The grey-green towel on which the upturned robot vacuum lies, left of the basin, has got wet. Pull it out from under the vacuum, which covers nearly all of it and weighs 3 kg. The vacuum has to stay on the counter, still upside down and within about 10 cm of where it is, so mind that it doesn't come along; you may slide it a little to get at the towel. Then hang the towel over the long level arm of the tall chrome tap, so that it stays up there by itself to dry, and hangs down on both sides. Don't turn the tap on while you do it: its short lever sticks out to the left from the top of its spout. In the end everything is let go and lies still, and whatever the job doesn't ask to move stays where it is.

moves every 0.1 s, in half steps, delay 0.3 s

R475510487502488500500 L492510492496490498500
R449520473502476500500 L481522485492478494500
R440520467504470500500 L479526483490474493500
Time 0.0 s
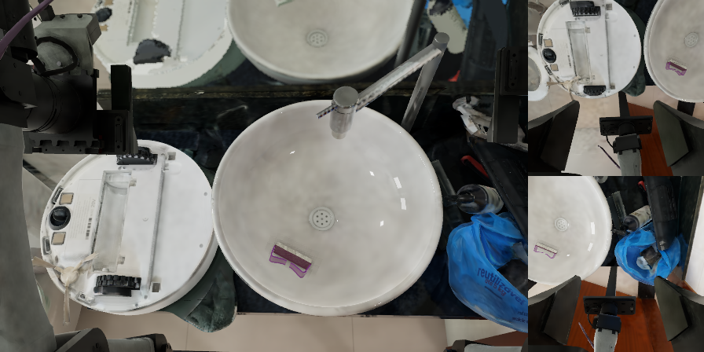C566 R572627314499587548600503497087 L436627317505590544600497495087

R430508464512464499495 L475524479490468493500
R428504466516462501495 L475522479492466492500
R430506470514464503500 L477520479492468494500
R428510470512462503500 L475520475492466494500
R426512470512462503500 L473518475492464494500
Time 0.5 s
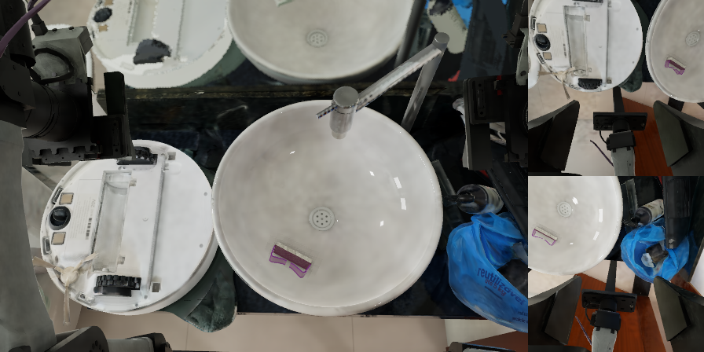C566 R564633309493589545599502510084 L433633314504592538600493506087

R430512470512464503500 L475518475492466494500
R428510468512464505495 L473518473492464496500
R426512468512462505495 L473520471490464497500
R430512472512464505500 L475518473490466497500
R428514470510464505500 L475518471490466497495
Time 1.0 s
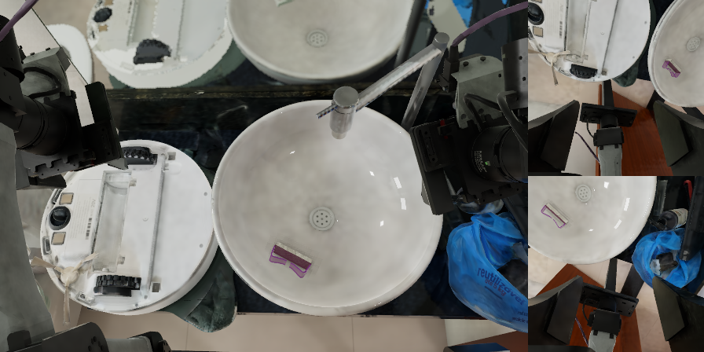C566 R549639301482588544594502534081 L428639311503595530596489527087

R426514470512464505500 L475520471490464495495
R432514471510468505500 L476522471488466497500
R433516473510470505500 L475522471488466497500
R431518476510472507500 L475524471488464495500
R433518477510474507500 L475524473486466495500
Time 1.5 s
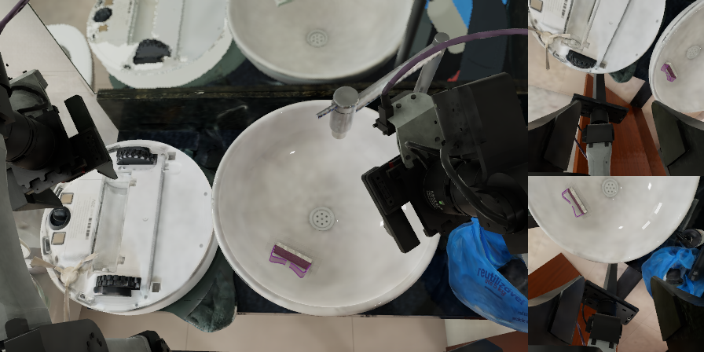C566 R535645294470587539581502559078 L423644306501597523588487547083

R433520479510474507494 L475528473486466495500
R429520484512474507494 L477530473484466493500
R431520485512476507500 L479534473484466493500
R429524488510476507500 L477536473482466493500
R425526490510476507500 L479536473482466491500
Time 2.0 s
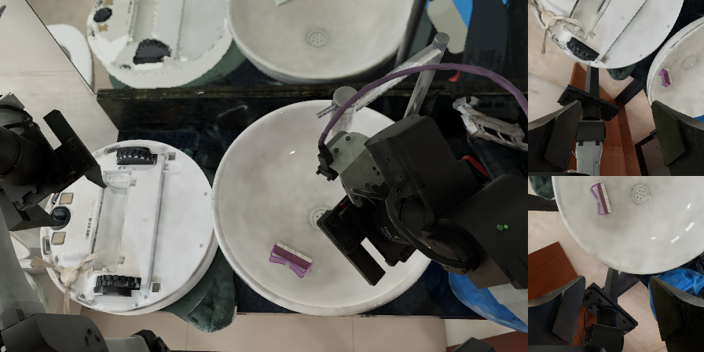C566 R522651288461586532565502576073 L419649302501598518577487563083

R425530492508476506500 L479536473482468491500
R421536492508474506500 L478538471482468491495
R420538496508474506500 L480540471482468491495
R418538496508472506500 L482538471482468491500
R416540498510470505500 L482540471481468489500
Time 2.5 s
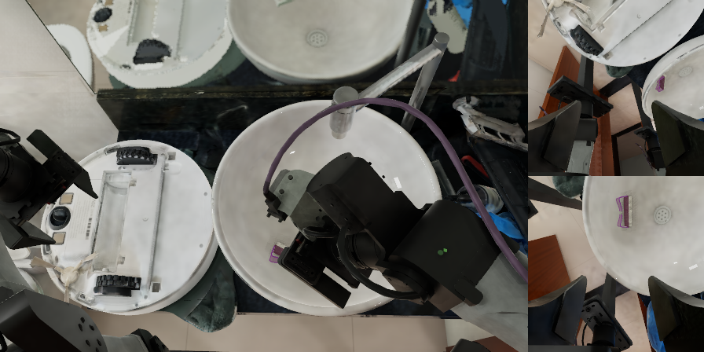C566 R509659283454585525548500587073 L414655299504599511562489577081

R414542498510468505500 L485542473483468489500
R414544498510466507500 L484544471483468489500
R434528501508476508500 L493532478486476491500
R434528499508474508500 L495534478487476489500
R426530496506470508500 L495538478487474487500
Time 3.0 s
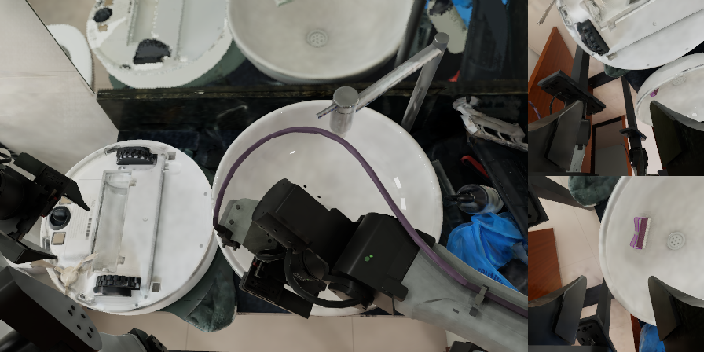C566 R495669282451586518532498595073 L411663295509600505546492588079

R413542490506464508500 L495548472485470483500
R431532491504472508500 L499536478487476487500
R427526492505472510500 L503540482487478485500
R421526492505470512500 L505546482489476483500
R413538490504466508500 L505558478489474479500
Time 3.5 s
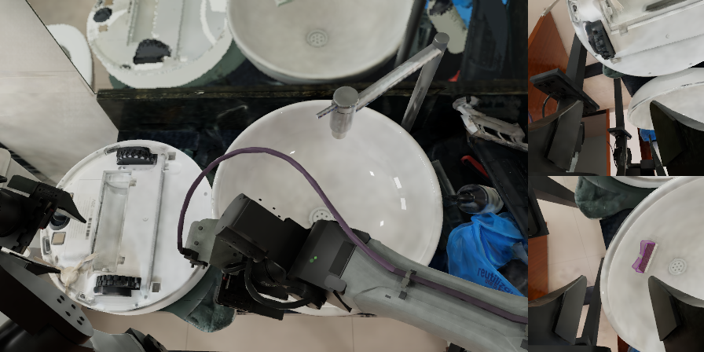C566 R484679281451586512517496598073 L408671291513599500532496595079

R407540491505466510500 L509568478491472474495
R402534495505470514500 L513568483495472474495
R406522499505474516500 L513560489497476476500
R412526498505480516494 L516560491497476476500
R420526498503484516494 L514558491497476476500
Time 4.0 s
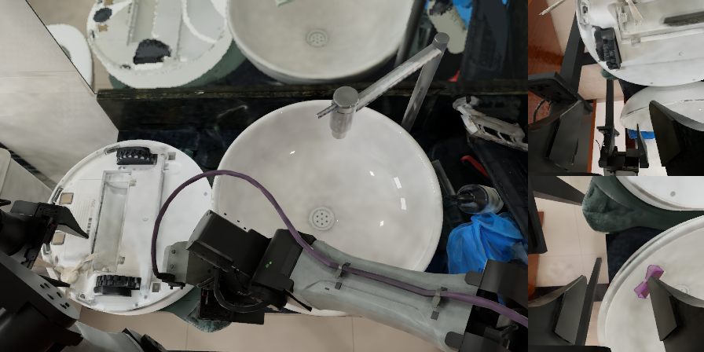C566 R474691280452587505502496600073 L407683287522598497519499598074

R426524498503488514500 L515556489497476476500
R440510499503490514500 L516536493497480480500
R444504499503492514500 L518514497499488486500
R448500499503492514500 L518500499499492488500
R450506499501492512500 L520496497499494488500
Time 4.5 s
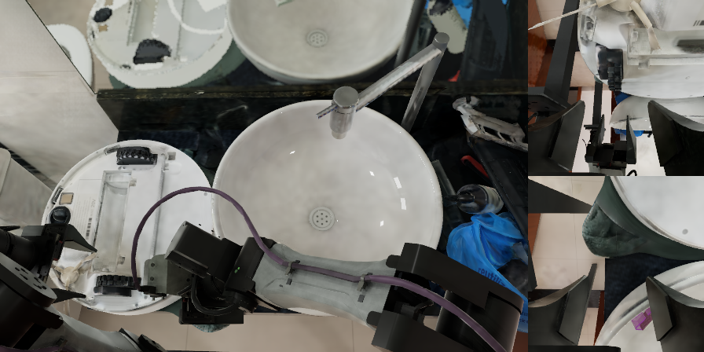C566 R466700280450587502496495600067 L407694285530595498507500600074

R454508496501494510500 L522494495497494486500
R458504496501494510500 L524494493497494486500
R458500496501494510500 L522494491495494486500
R458498496501494510500 L521494489495496488500
R458500496501496510500 L518494491495498490500
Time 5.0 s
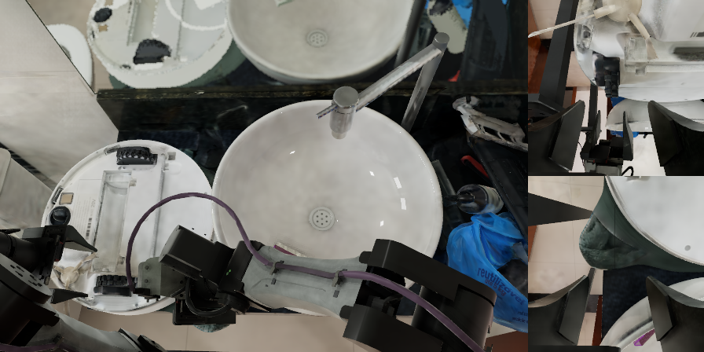C566 R462704281449586502495494600067 L406696286531595501505498600074

R462498496500496508500 L514496493496500494500
R466494496500496508500 L508496496
R468490498500496508500 L504498498
R472488497500496508500
R472488495500496508500
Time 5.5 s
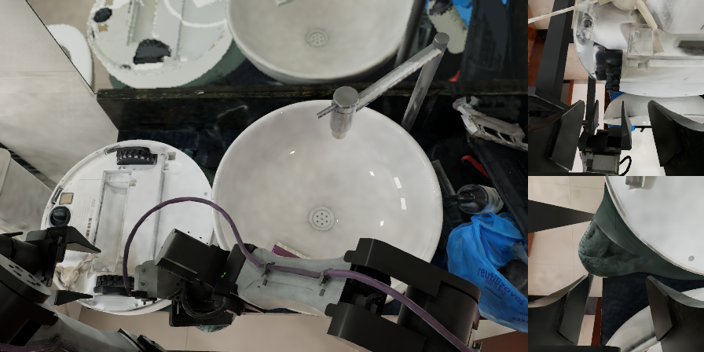C566 R460707281448586502494494600067 L409695285535594500502499600074

R474488495500496508500
R474488495500496508500
R478490497500496506500
R484494497
R494500496
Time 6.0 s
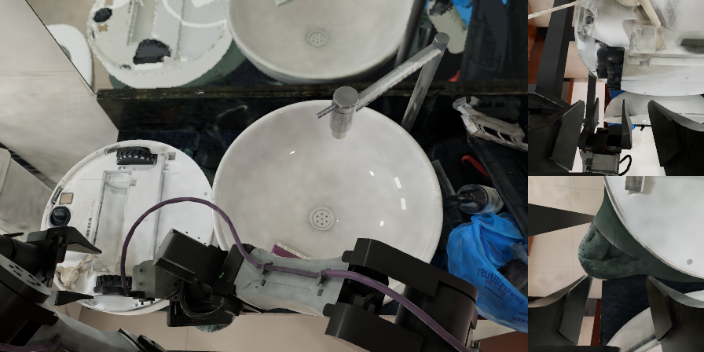C566 R459706281447585503494493600067 L409695285536593499502500600074

R500502496
hold
hold
hold
hold
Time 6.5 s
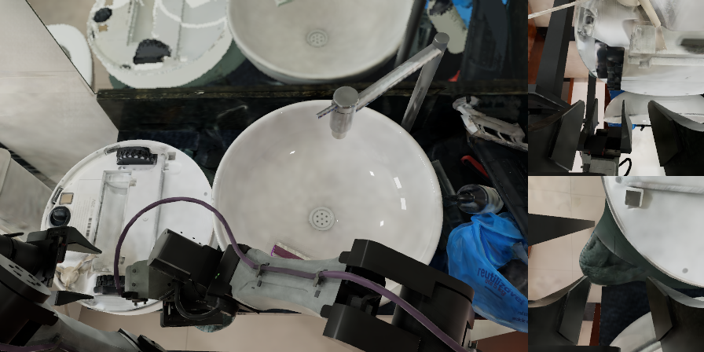C566 R456705280445584502493493600067 L409695285536593499502500600074

L506518494500500500487
L513532489500500500487
L517542487500500502492
L508540494502500504494
L498536502504500508494
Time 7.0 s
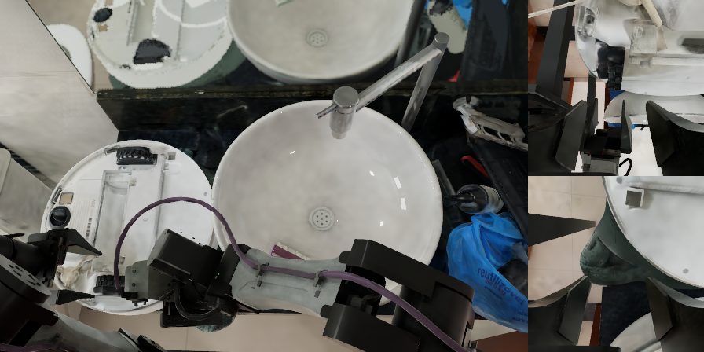C566 R456705280445584502493493600067 L411696283538593498502501600062

L492532506507500510500
L494530506506500508500
L492522506504500508500
L492522508504500508500
L494522508504500506500
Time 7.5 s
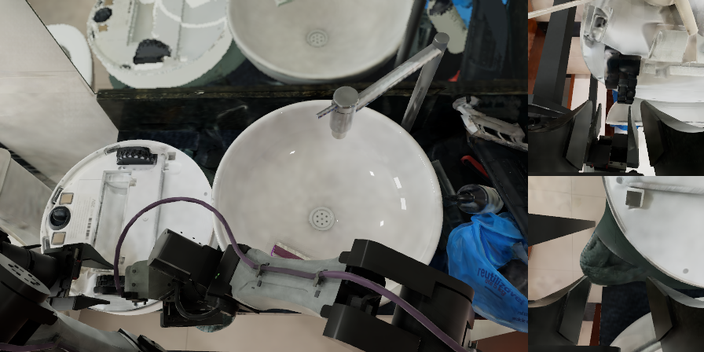C566 R456705280445584502493493600067 L414702281538592498502502600057

L496524508504500506500
L496520508504500506500
L494514508504500506490
L493510510504500506490
L493508510504500506494
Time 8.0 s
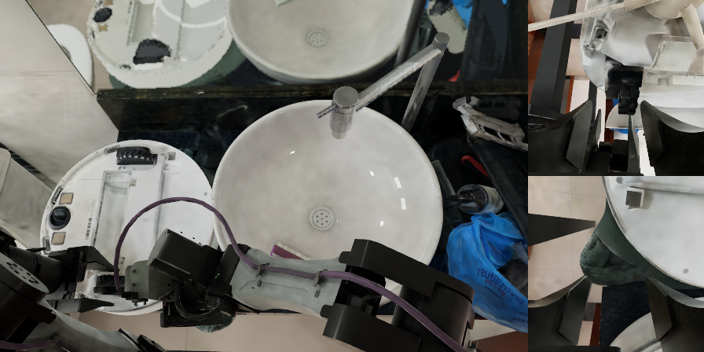C566 R456705280445584502493493600067 L415705281538593498502502600057

L492508508504502504500
L494508508
L494506506
L496504504502502502460
L498502502502500502460
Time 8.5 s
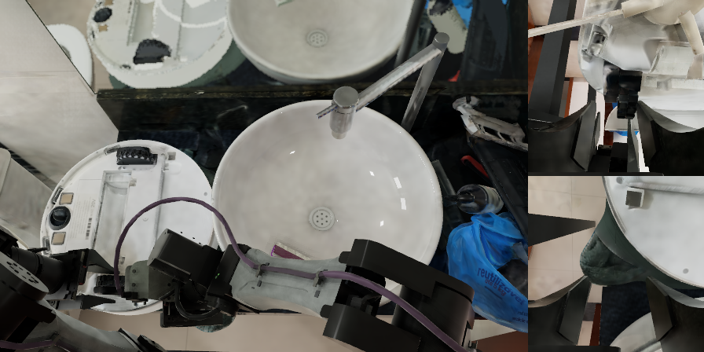C566 R456705280445584502493493600067 L414706281537593499501501600047

L500500500500500500467
L500500498500502500467
L500500498500502500467
hold
hold
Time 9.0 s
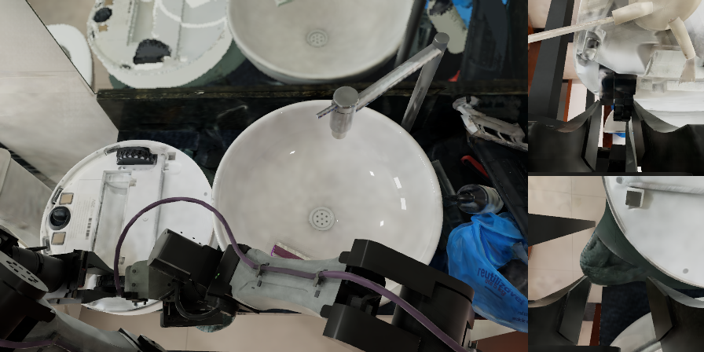C566 R456705280445584502493493600067 L414706282536593500501500600034

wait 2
L498492500498502500490
L498484504494502500490
L495474514490502501490
L493466524488502501490
L490460533486502501490
L492454540484498501490
L496448544484496499490
L500442548484492495490
R482510497492500500500 L502444540482492493482
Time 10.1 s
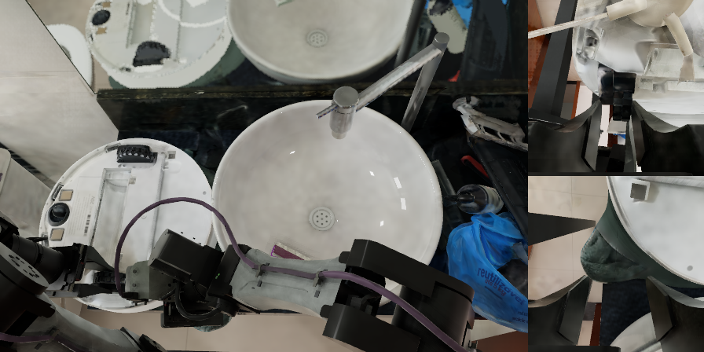C566 R456705280445584502493493600067 L412705285532594492508505600034

R464520494486500499500 L510438540480490491481
R446526493482502501500 L516432537478490491481
R432516493480502503500 L518428533477488489490
R433508491480504503493 L522424531475488487490
R435506489480504503493 L523420527475488487490
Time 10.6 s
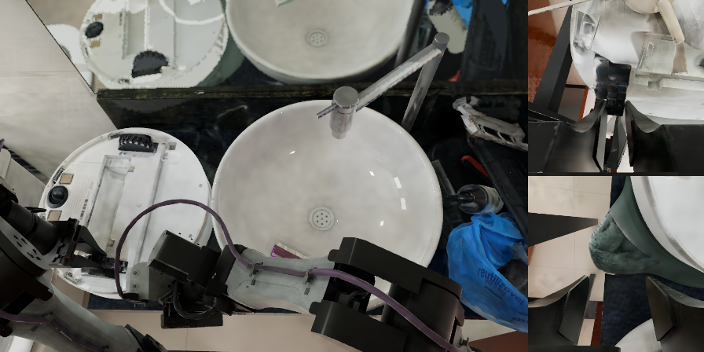C566 R454710280447585498492497600067 L407702294528595486512511599020

R459504490484504501495 L529424513477486487490
R467506490486504499493 L530422506477486487490
R470504492490504497494 L532422500475488485490
R464504494492504498500 L530418500475490485490
R474500493492504498500 L532422500479490487490
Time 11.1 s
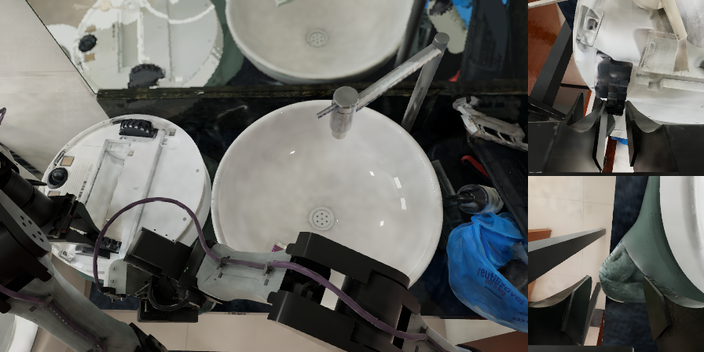C566 R444714280445583493492503600059 L405699302526595481513516598020

R482500495492504498493 L534426500485488487490
R482498497492504498493 L536430500489488489490
R476498499494504498500 L536432498491488486490
R476498497494504498500 L536432498491488486490
R478500497494504498500 L536432498491488486490
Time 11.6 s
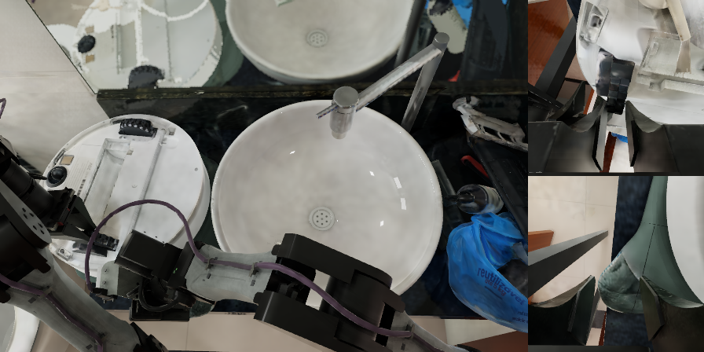C566 R439716280445583492491504600049 L404697303526593474513523596021

R482500495494504498500 L536434498491488486490
R486498497494504496500 L534442496495490486490
R490496497494504496500 L530452494497492486490
R492492498494504498500 L528460493499496486490
R494492496494504498500 L526464491499496488490
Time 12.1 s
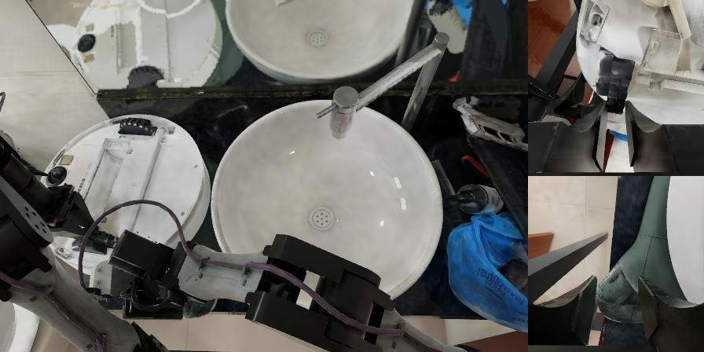C566 R436718280445583491491505599049 L405694303527592471510527596020

R496494496494506498500 L522468491499498488490
R496494496494506498500 L519472489499500490490
R496494498494504498500 L515476489500502492490
R496496498 L511480487500504494490
L509486486498504494490
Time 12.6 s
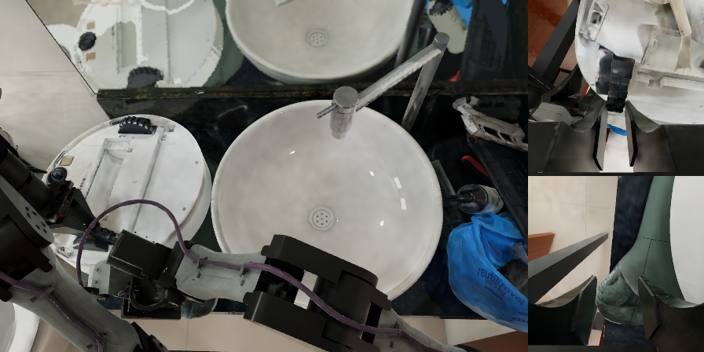C566 R436717280445583491492506600049 L407692304530591472507527596020

L509490484496504494490
R504502500 L509494484494504494490
L507494484494504494490
L507494484494504494490
L507494484494504494490
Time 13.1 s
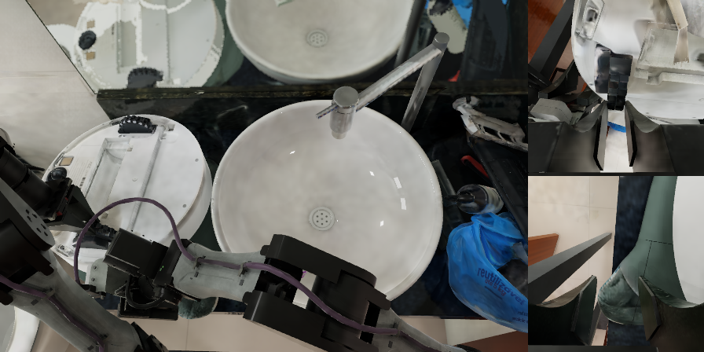C566 R435717279446583490493508599049 L408690305531592475507524597019

L507494484494504494490
L507494484492502494490
L507494484492502494490
L509494484492502496490
L509494484492502496490
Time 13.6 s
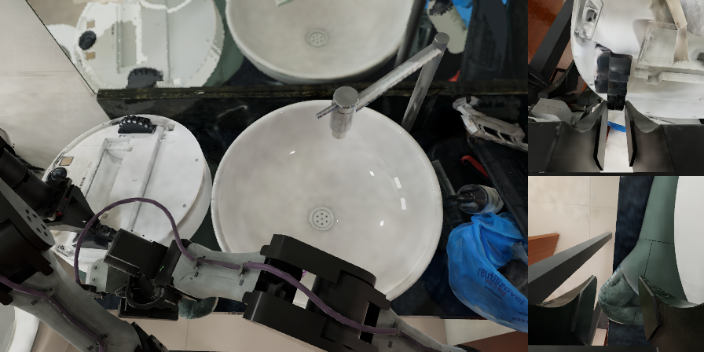C566 R435717279446583490493508599049 L408690305531592475508524597019

R520498503506496502488 L511508477500502498490
R540496502510494501488 L513522471508504502490
R558494503512490501481 L514534465516504503490
R553470509518488509488 L516540463518504503490
R533444520523486519481 L516540465518504503490
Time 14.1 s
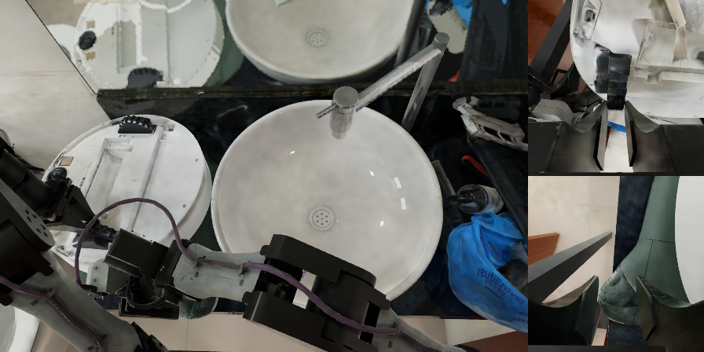C566 R439720278449585489493509599037 L408691304530593478509520597019

R525436527527486525488 L512542465518504503490
R530442533527486523485 L510542469514504503490
R538454532527486519492 L507540472512504503490
R520460531523490517500 L507538474508502502490
R500462530521494517500 L507538474506502502490
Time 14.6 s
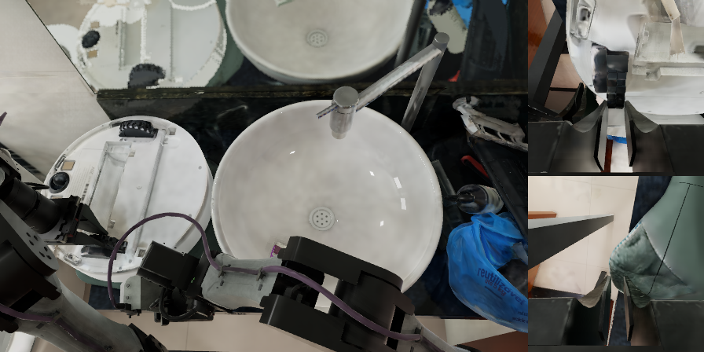C566 R453720275452587488485505599010 L410698300525596493510505599019

R483462529519496517500 L512530467502498502490
R483462527517498515500 L518524461498494500490
R487464525515500513500 L522520455494492500490
R489464525515500511500 L523520449490490499490
R489468523512500509500 L525520445488488497490
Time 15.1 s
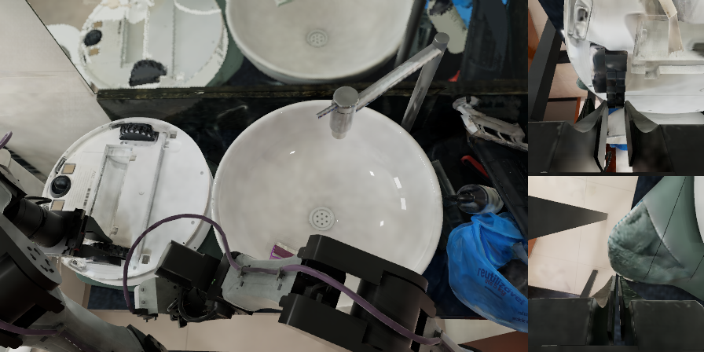C566 R456720276450586489481501598003 L411701298523597501511497599019

R491480516508502508500 L525518445486486497490
R499494510 L527518447486486497490
R504504502 L526520451486488497490
R504504500 L524520455486488497490
L518520461486490497490
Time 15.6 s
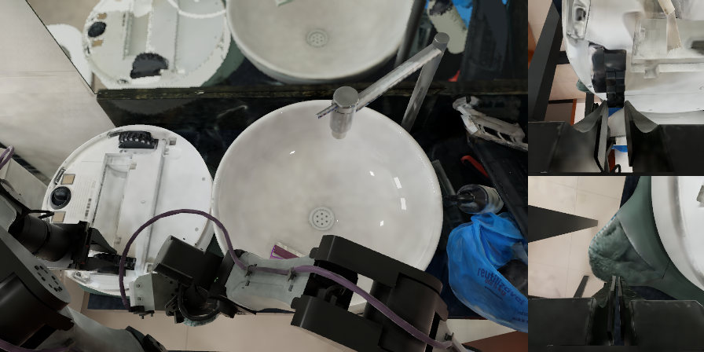C566 R455715279445583494481494598003 L414701293522597502507496600019

L518520463486490497490
L518520461486490497490
L520520459486490497490
L520520457486490497490
L516520463486490495490
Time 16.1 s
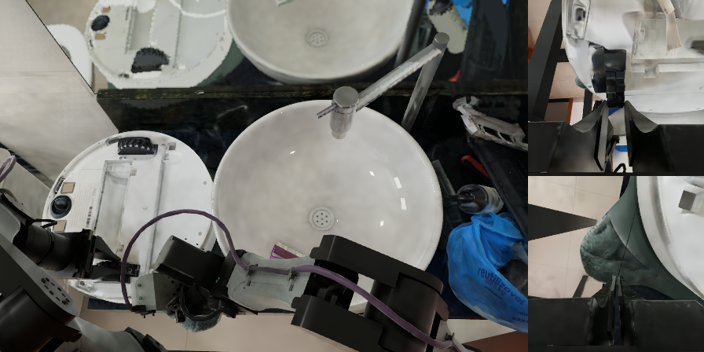C566 R455715279445584495481493598003 L416701290522597503504496600019

L512520467486492497490
L511520471486492497490
L511520473486492497490
L511520473486492497490
L511520473486492497490
